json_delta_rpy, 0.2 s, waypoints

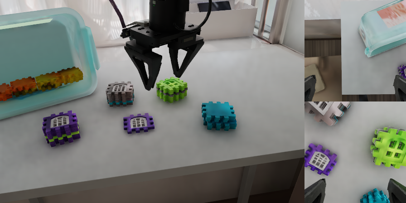R 287 -44 72, 5 6 -100, 59 -81 -2, 69. L 272 363 313, 47 3 -88, 3 -100 -1, 90. Camera -101 6 251, 86 -6 -51, -9 -99 -4

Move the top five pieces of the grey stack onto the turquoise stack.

{"right": {"position": {"x": 17.3, "y": 24.1, "z": 5.0}, "rotation": {"roll": -0.9, "pitch": -0.9, "yaw": -15.1}, "grip": 0.78}, "left": {"position": {"x": -0.1, "y": 0.0, "z": 0.1}}}
